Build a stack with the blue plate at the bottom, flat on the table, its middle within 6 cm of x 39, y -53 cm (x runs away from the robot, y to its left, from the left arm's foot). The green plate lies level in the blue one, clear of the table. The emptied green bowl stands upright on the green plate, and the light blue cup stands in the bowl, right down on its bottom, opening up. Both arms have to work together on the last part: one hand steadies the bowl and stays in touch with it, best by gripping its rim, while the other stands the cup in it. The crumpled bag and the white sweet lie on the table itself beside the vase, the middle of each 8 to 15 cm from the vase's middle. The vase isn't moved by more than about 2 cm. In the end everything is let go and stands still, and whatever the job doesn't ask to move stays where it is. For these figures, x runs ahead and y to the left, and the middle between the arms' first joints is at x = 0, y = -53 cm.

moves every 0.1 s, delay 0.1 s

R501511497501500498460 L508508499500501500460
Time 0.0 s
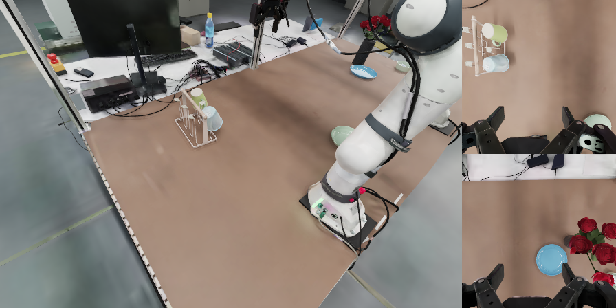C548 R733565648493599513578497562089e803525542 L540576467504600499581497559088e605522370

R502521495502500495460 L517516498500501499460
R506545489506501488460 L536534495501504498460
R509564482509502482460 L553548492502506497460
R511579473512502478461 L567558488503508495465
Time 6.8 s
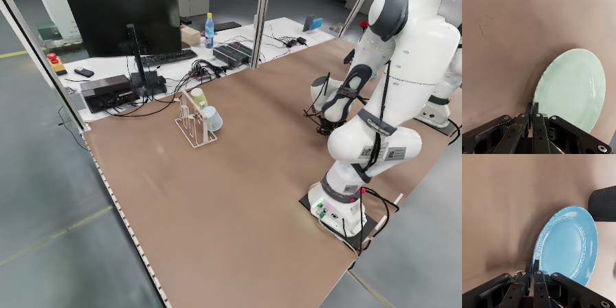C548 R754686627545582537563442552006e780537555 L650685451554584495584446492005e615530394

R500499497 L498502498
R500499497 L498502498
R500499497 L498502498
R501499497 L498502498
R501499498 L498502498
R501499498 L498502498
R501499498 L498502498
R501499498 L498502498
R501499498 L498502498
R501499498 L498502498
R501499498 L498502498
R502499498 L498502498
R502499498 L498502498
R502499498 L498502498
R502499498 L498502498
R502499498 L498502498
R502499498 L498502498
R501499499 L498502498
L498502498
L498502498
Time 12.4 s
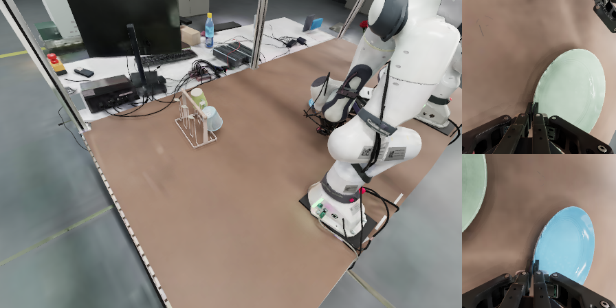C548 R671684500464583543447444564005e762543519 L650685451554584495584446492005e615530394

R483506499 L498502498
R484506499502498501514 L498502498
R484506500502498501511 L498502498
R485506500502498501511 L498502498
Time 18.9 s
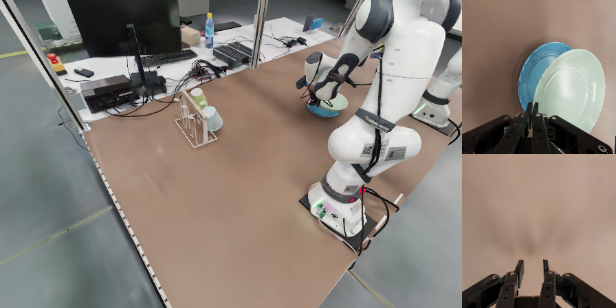C548 R786679603511597479591499541032e807525544 L639670502547584528572446543005e613534402

R562486567511531503500 L500501494
R564485567512529503500 L499502494
R565485567513528502500 L499502496
R567484566513526502500 L499501498
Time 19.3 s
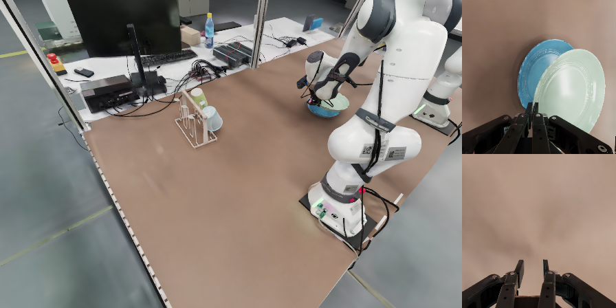C548 R807675621503599488599499513032e813525545 L639670500547584526573446543005e613534401

R568484566512523501500
R571485566509517501500
R574486567506510500500
R577489569502505499500
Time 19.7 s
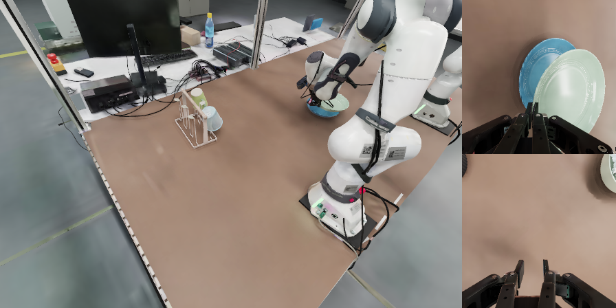C548 R827668636498600500600502492032e817525548 L639670500547584526573446543005e613534401

R579492569
R580495571498500498500
R580497572498499498500
R576500569498499498500
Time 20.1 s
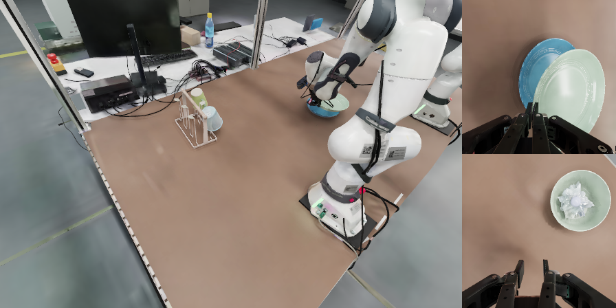C548 R850662652498600502599502490032e818529558 L639670500547584526573446543005e613534401

R571503565497499498500
R554508554497499498500
R539513544498498499500
R521514532
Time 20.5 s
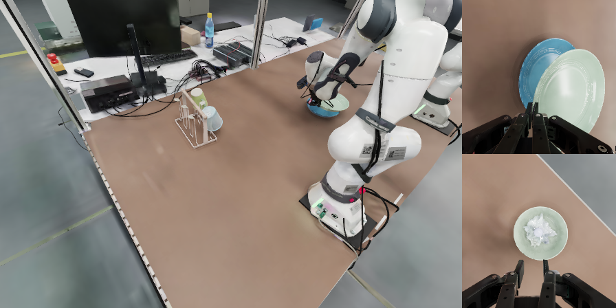C548 R869661665500600501599500489032e821536570 L639670500547584526573446543005e613534401

R509512523
R502509517
R499506515
R500504513
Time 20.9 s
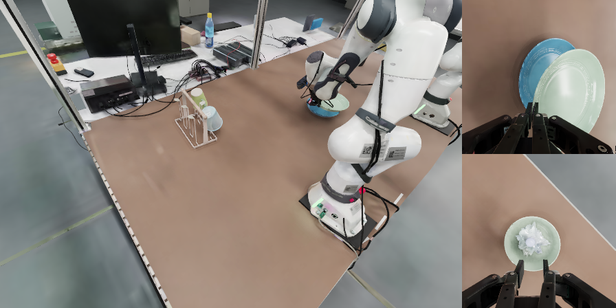C548 R871663668499600500600501490032e821540575 L639670500547584526573446543005e613534401

R502503510
R503502506
R503501502
hold
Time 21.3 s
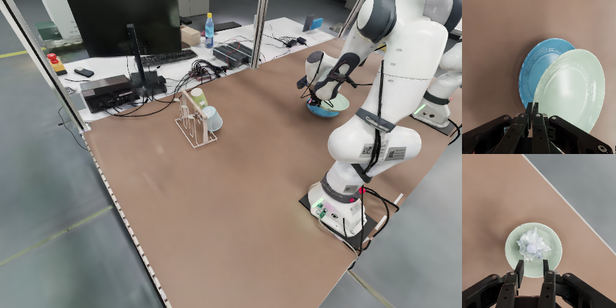C548 R871664671500600500600500491032e821542577 L639670500547584526573446543005e613534401

R500499499
R499498498
R498498498
R498498498
R498498498
R498498498
R498498498
R498498498
R498498498
R498498498
R498498498
R498499498
R498499498
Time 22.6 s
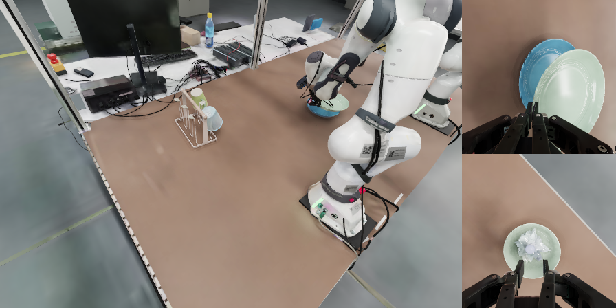C548 R872664671500600500600500491032e821542578 L639670500547584526573446543005e613534401

R498500498
R499501498
R499501498
hold
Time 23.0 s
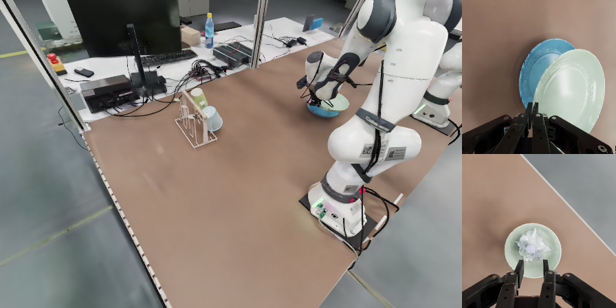C548 R871664671499600500600501491032e821542577 L639670500547584526573446543005e613534401

hold
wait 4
R499508503500499499500 L498502508
R496517506500498499500 L495504515
R495530507500495499500 L493511521499500502496
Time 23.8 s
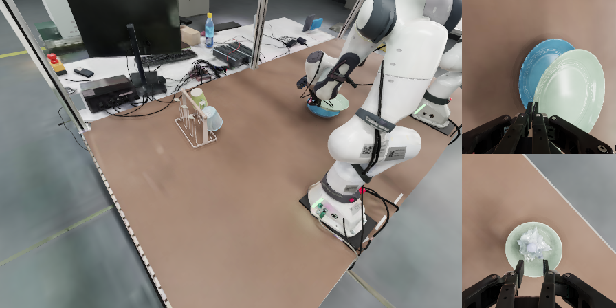C548 R870665670499600500600501492032e821542578 L638670501546584527573446542005e613534402

R495542509500492499500 L492519524498500503496
R500546509500493499500 L494527520497499503496
R504546508500495499500 L495532516497499502496
R508540507 L497531511497498502496
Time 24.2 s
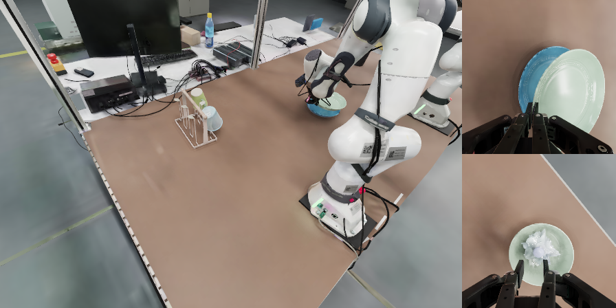C548 R867674671499600500600501498032e821544580 L637673505545585525574448542005e612536406

R509533507 L497528509498498502496
R508522507 L497520508
R507514508 L497513507
R506509509 L498509506
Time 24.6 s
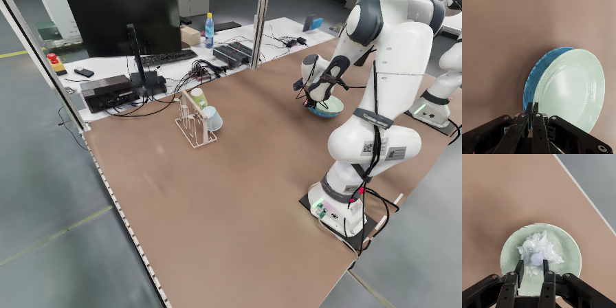C548 R868680670500600499600500499032e821547583 L637678506545586524574449543005e612540410

R506508509 L498507505
R506508509 L499506504500499502514
R506508508 L501505504500500501506
R505507507500500499468 L502503503500500501512
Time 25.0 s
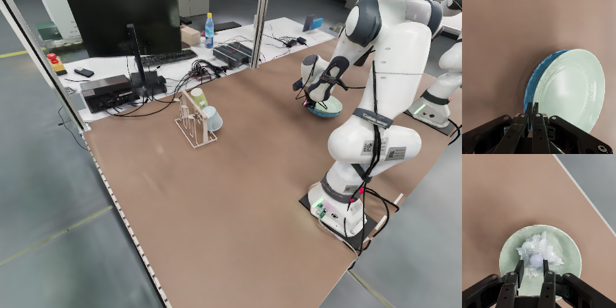C548 R868681671500600500600500499032e821548584 L636679507544586525575450543015e612540411

R504506505499500499468 L503501502
R501503503499500500468 L498492499500499500505
R500501501500500500479 L494484496
R499499499500500500479 L489474493
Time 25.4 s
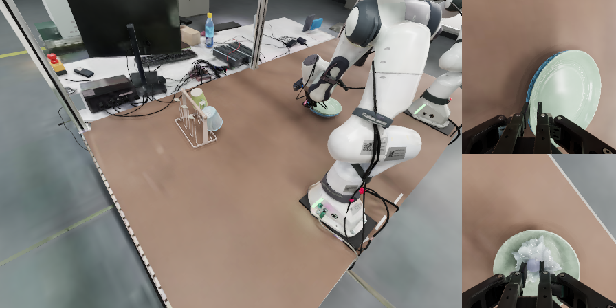C548 R869682673500600500600500499021e822550586 L637679508544586525575450543016e612540411

R499498497499500500479 L486464489
R499498497 L487456485
R499498497 L488453480
R498498497 L490457477
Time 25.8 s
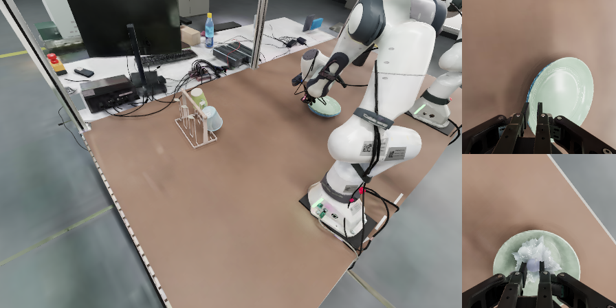C548 R869682673500600500600500499021e822550586 L632671510543586527575450543016e612537407

R499498497 L492463476
R499498497 L495475477
R499498497 L498486479497501499500
R499498498 L499493481497501499500
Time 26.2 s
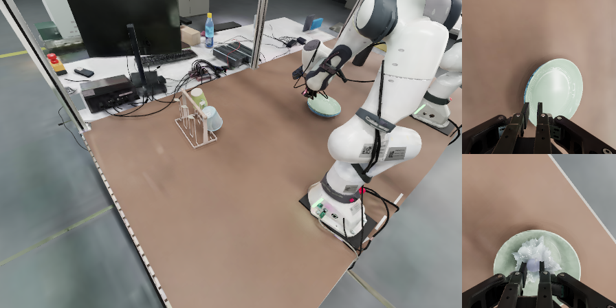C548 R869682673500600500600500499021e822550586 L631663508543586527575449543016e612533401

R499498498 L500496484497500499500
R500498498 L499496485
R500498498 L499495486
R500498498 L499495487
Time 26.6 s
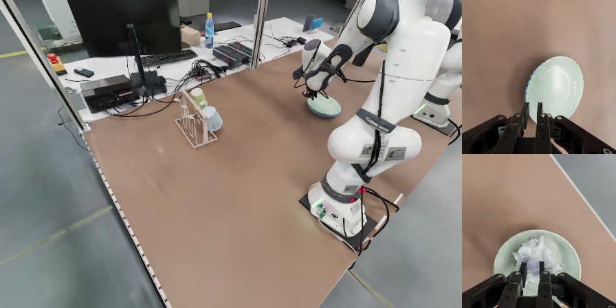C548 R869682673500600499600500500021e822550586 L631663507543587526575450544016e612532399

R500498499 L499494491
R500498499 L499495494
L499497498
hold
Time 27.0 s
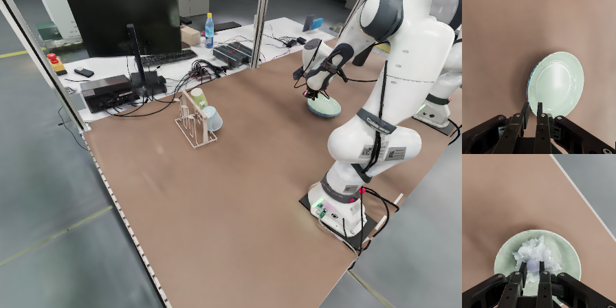C548 R869682673500600499600500500021e821550586 L630661504543587525574450544016e612531397

L500502502
L501502502
L501502502
L501502502
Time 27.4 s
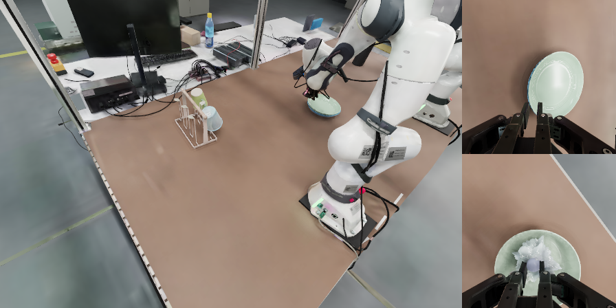C548 R869682673500600499600500500021e821550586 L630661504543587525574450544016e612531397

L501502502
L501502502
L501502502
L501502502
L501502502
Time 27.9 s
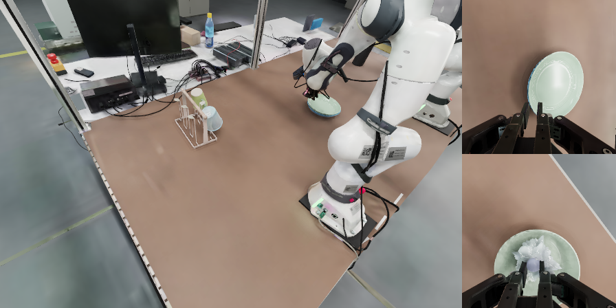C548 R869682673500600499600499499021e821550586 L630661504543587525574450544016e612531397

L501502502
L501502502
L500502503
L500501503
L500500503
L500500503
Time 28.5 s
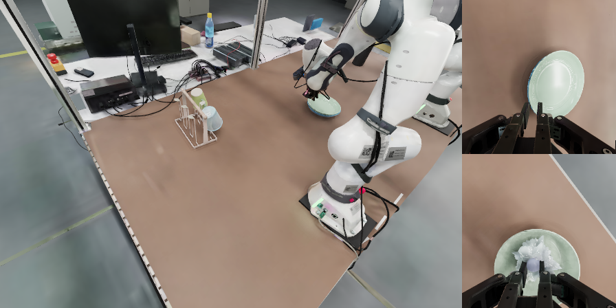C548 R869682673500600499600500499021e821550586 L631662504544587524574450544016e612531397

L499500503
L499500502
hold
hold
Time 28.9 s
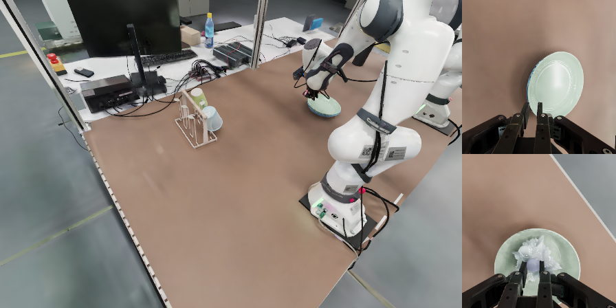C548 R869682673500600499600500499021e821550586 L631662504544587525574450544016e612531398

hold
hold
R500489500 L490502499499498502540
R500477500 L481505498497496504540
R499463500 L458510495493490510540
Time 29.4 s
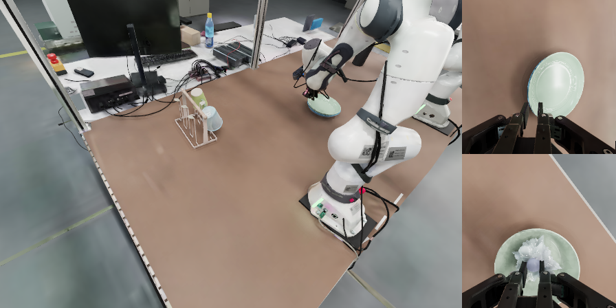C548 R869680673501600499600499500021e821549584 L629662504542587524575451545031e611532398

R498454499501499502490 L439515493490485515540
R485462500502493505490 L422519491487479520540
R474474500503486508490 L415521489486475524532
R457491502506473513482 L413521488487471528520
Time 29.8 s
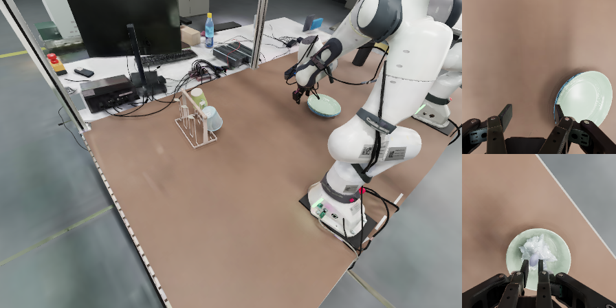C548 R867668674499600501600501503009e821544580 L607667502521596517572473564081e611532399

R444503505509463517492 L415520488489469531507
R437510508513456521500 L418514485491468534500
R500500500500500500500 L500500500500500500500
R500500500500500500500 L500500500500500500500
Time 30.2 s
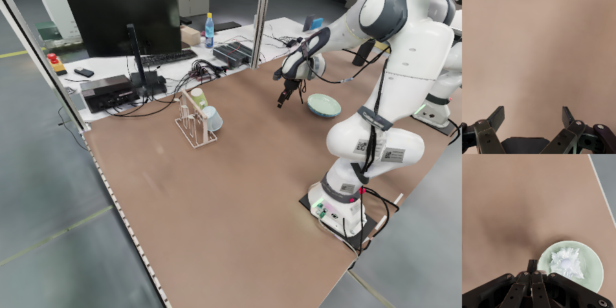C548 R852670674484599504592513538000e822542577 L583672497487599508554501584088e613534402

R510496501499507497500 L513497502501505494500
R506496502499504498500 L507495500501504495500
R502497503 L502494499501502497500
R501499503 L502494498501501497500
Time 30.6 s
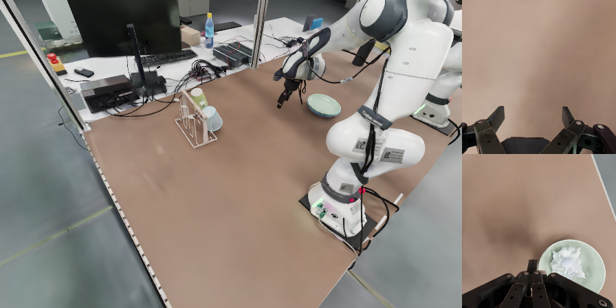C548 R854669673486599503594512532000e822542577 L585673498489599508557499583088e614535404

R501499503 L503494498501501497500
R502499503 L503494498501501497500
R502499503 L503494498
R501499503 L502495498
